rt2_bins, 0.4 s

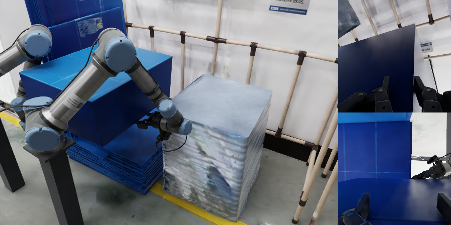R 443 -468 626, 7 97 -24, -100 6 -3, 87. L 367 -13 634, 93 -26 26, 17 93 34, 36. Camera -507 -1305 1463, 70 48 -54, 57 -82 1

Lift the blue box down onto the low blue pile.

0 131 136 114 128 128 132 1 122 134 114 127 128 132 151
